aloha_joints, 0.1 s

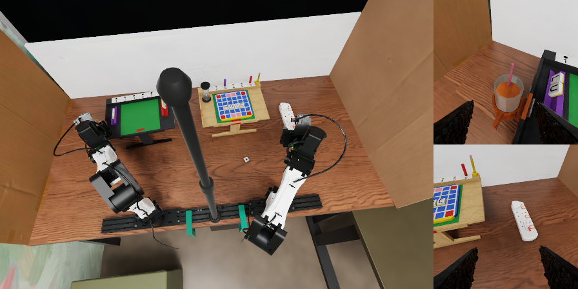R joints -38 40 41 -29 -26 -12, 252 -351 260, 89 -16 -44, -17 -99 0, 62. L joints 34 86 52 11 4 1, 389 498 216, 79 46 -40, 50 -86 -1, 59. Camera -194 -10 1011, 48 -3 -88, -10 -99 -2
[0.586, 1.508, 0.907, 0.186, 0.061, 0.018, 0.62, -0.666, 0.702, 0.709, -0.504, -0.449, -0.217, 0.65]

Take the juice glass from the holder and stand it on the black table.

[0.571, 1.529, 0.909, 0.202, 0.055, 0.002, 0.63, -0.703, 0.644, 0.640, -0.493, -0.532, -0.261, 0.66]
